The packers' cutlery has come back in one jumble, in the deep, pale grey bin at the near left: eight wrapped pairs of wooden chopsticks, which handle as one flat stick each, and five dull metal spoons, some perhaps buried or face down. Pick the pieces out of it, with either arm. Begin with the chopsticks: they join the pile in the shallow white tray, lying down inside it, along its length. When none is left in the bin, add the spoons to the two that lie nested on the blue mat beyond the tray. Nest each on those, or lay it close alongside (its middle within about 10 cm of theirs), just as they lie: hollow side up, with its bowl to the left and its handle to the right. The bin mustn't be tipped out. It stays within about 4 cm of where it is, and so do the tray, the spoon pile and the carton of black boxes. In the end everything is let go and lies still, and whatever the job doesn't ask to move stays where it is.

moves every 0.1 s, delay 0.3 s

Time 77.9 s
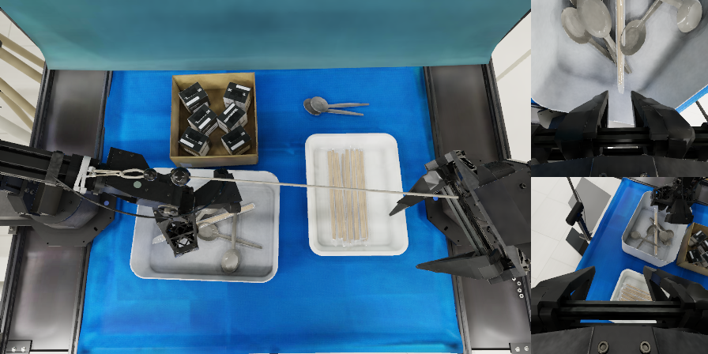C574 R544616264433570473462499593070 L448684276481598494536501407031

L492506497500500503500
L492506498500501503500
L494505498
L496504498
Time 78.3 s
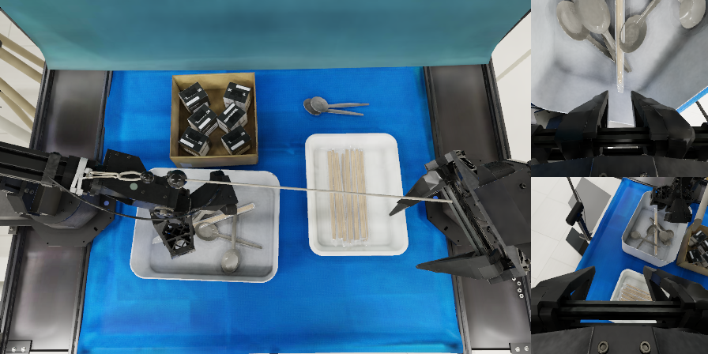C574 R544616264433570473462499593070 L446686275481598493536500407031

L498503499
hold
hold
hold
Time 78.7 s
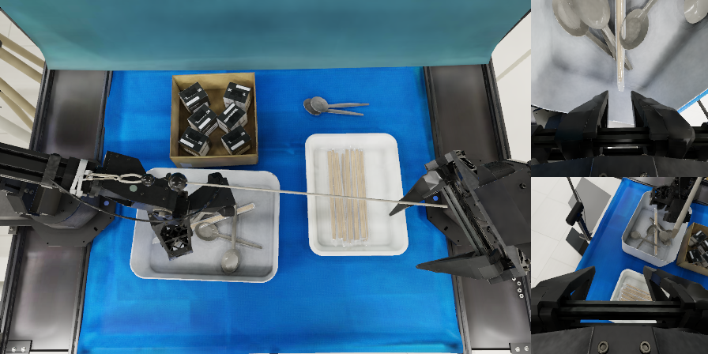C574 R544616264433570473462499593070 L444687274479597493536501407031

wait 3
L497511499
L495521498
L493531498
L492536497
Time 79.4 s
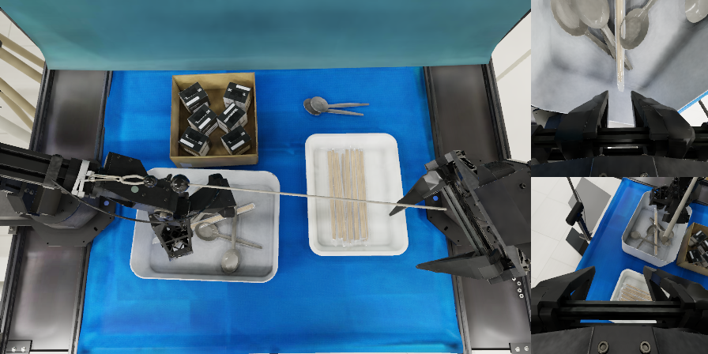C574 R544616264433570473462499593070 L444688274478597493536501407031

L493531497
L494526498
L495521498
L495520499
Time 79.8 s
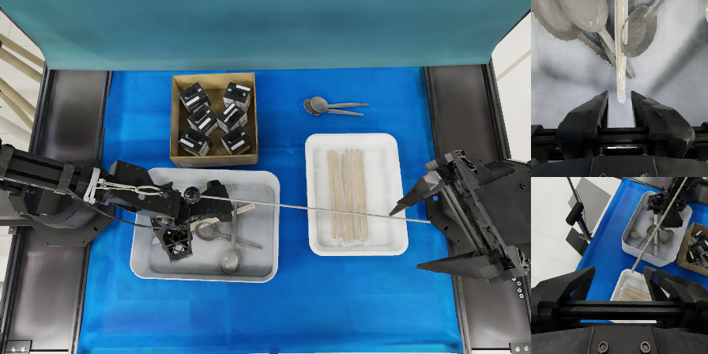C574 R544616264433570473462499593070 L442697273478597493536502407031

L497513499
L498506500
L498501500501500500470
L499501500501500500470
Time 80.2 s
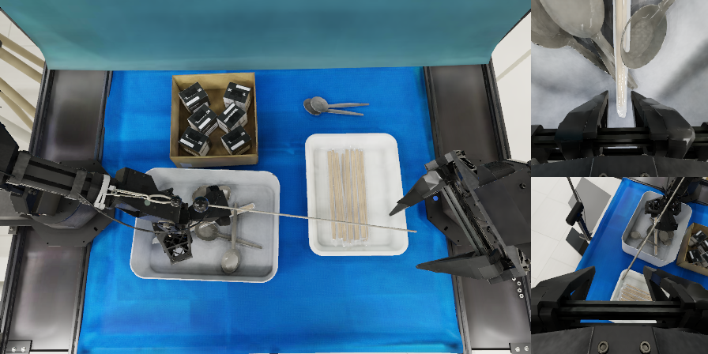C574 R544616264433570473462499593070 L440706273478597493536502407031

L499500500500500500484
hold
hold
hold
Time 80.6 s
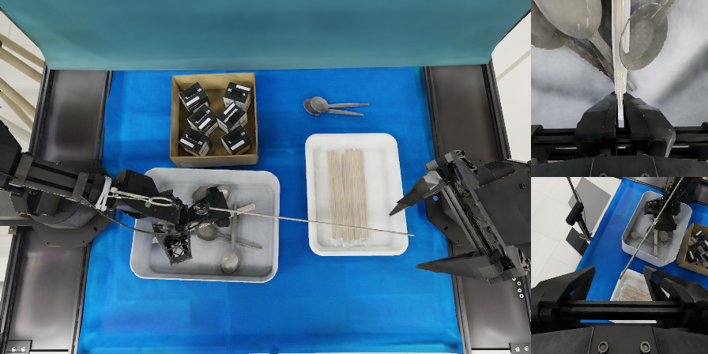C574 R544616264433570473462499593070 L439706272478597493536502407006

L498491507499500503496
L496481512498500505496
L493465519498499505496
L493453522
L498440518
L502431513
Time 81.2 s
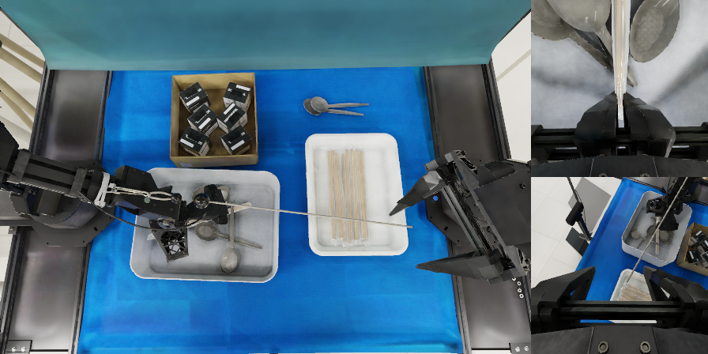C574 R544616264433570473462499593070 L436703275473596492535503406006

L513429510501498496496
L520431510502495495496
L542451509506475492496
L561469508509457490496
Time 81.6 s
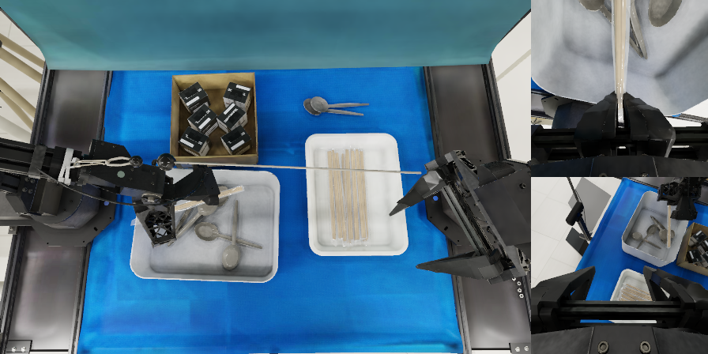C574 R544616264433570473462499593070 L434684280471595491536502407006

L576484507508448490496
L582490506506447490496
L582492506503448489496
L580492505502450489496
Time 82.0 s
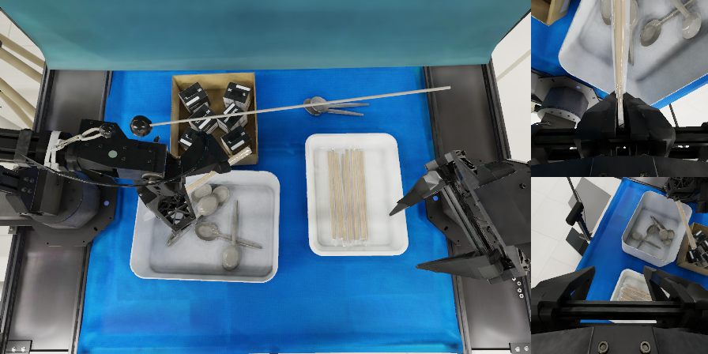C574 R544616264433570473462499593070 L448669282481598491567506426006

L565492505500461491496
L549493504499471493496
L530492504499484495496
L517491504500494496496
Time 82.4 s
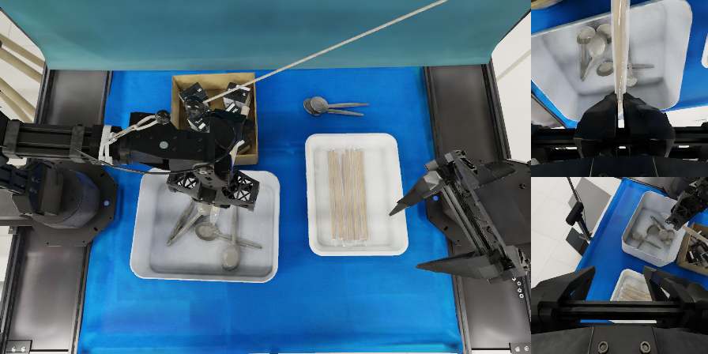C574 R544616264433570473462499593070 L474668283497599489598501482006

L509492503500498497496
L506492503500499497496
L506492504501499497496
L506492503501499497496
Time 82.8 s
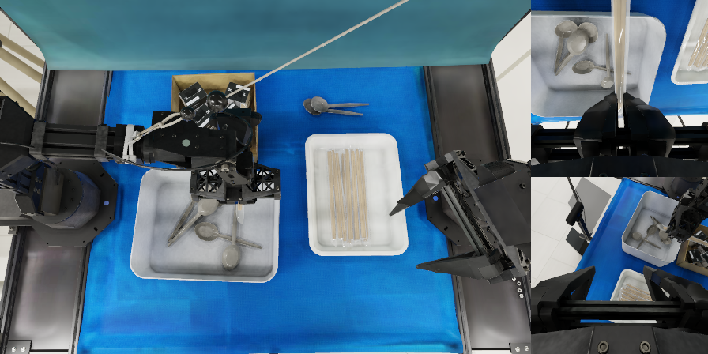C574 R544616264433570473462499593070 L483668284501599489600499500006

L505493503
L503496502
L501497501
L501498501
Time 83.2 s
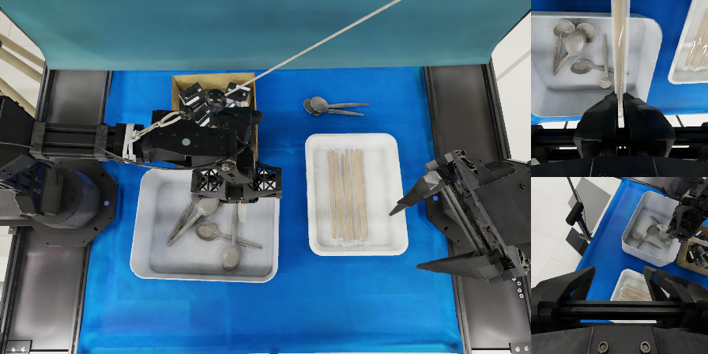C574 R544616264433570473462499593070 L484667284503599489600497501006

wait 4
L512502497499500498496
L525506496499500496496
L547515492499500494496
L563523488499500492496
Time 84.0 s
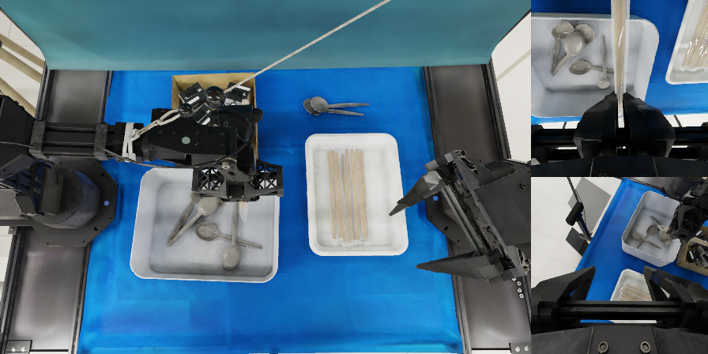C574 R544616264433570473462499593070 L485667285504599490600496501006

L572525486499500491496
L574525483499500491496
L573528481499501489496
L571532481499501488496
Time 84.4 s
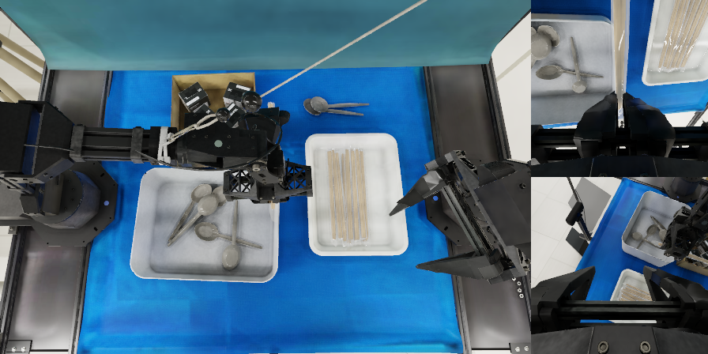C574 R544616264433570473462499593070 L503671284513599489599487503006

L556546482499501492496
L542558484499501496496
L524557487
L514548489
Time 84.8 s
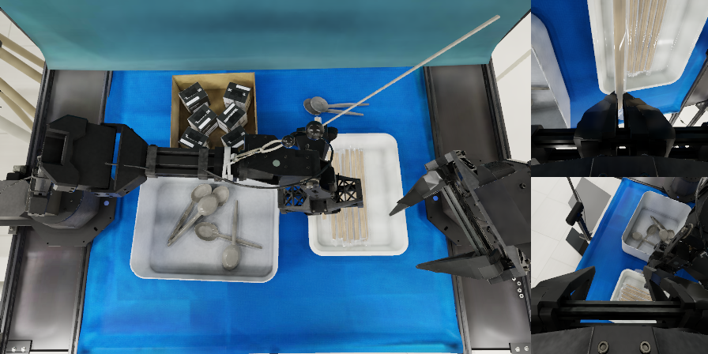C574 R544616264433570473462499593070 L528681281526596489597475504006

L509533490
L506526492
L503514491500502499522
L501505492500502499522
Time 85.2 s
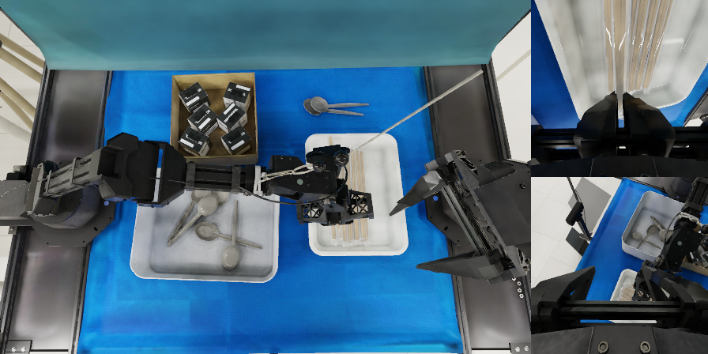C574 R544616264433570473462499593070 L537701279527596489596473505006

L501500493500502499515
L500499492
L500499493
L500498492
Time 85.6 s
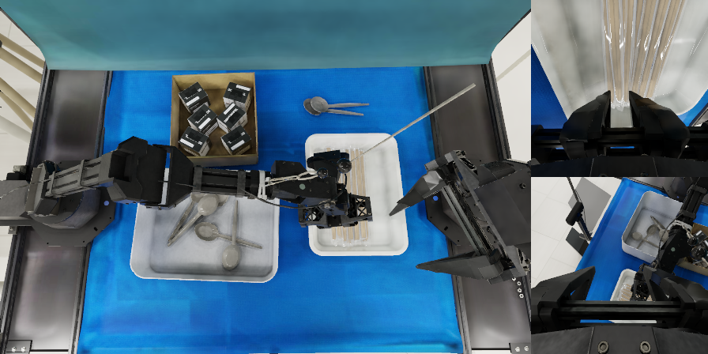C574 R544616264433570473462499593070 L538706278527595489596473505024

L500499494
L498489497
L497477500
L494456504
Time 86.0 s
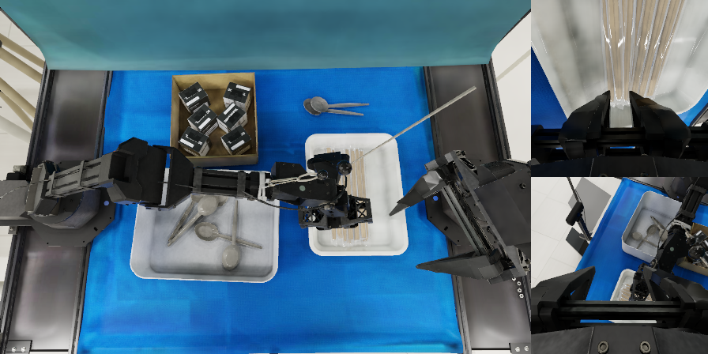C574 R544616264433570473462499593070 L538706277527595488596473504025

L493433504
L481427506
L471429506
L451451506502500506500
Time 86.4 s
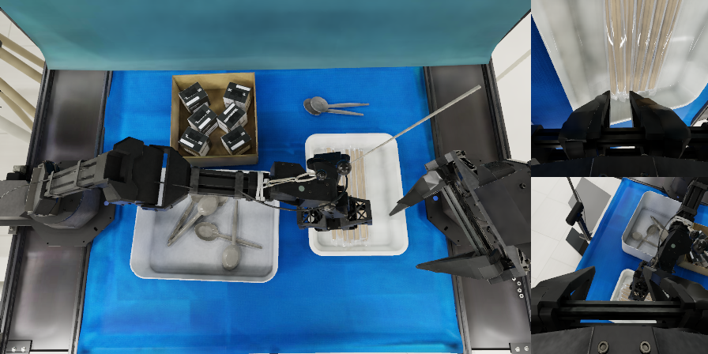C574 R544616264433570473462499593070 L536700276525596488597475503025

L436473505504500514500
L427490505506500519500
L425495502506501519500
L424500501507502520505
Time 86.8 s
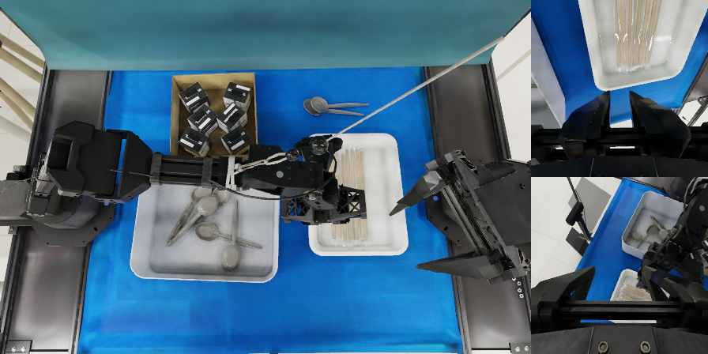C574 R544616264433570473462499593070 L528681276526596488597474501025

L423504502507502521505
L430517502505502515500
L438528502503501509500
L456531502502500504500
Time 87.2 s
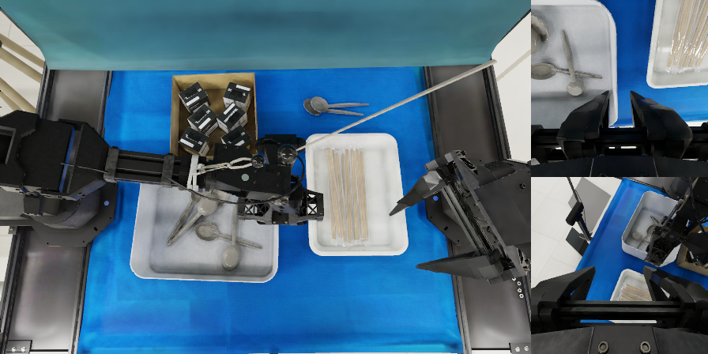C574 R544616264433570473462499593070 L499679277501600495600499498029

L469529502501499503500
L482518502
L489509502
L493504501
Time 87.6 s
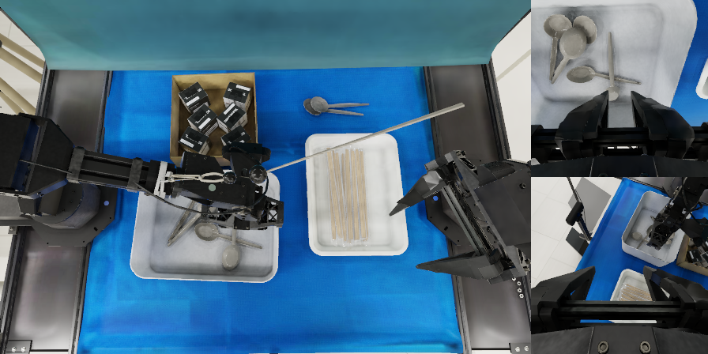C574 R544616264433570473462499593070 L481686277491600498600509496030

L493503501
L494503501
L493504502
L495502501
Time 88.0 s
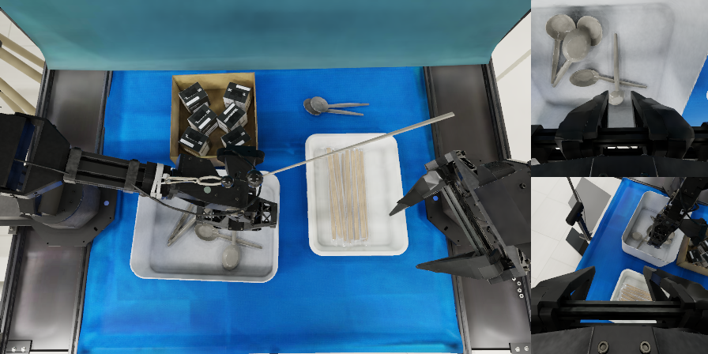C574 R544616264433570473462499593070 L479689277491600498599509496030

L497502501
L498501500
hold
hold
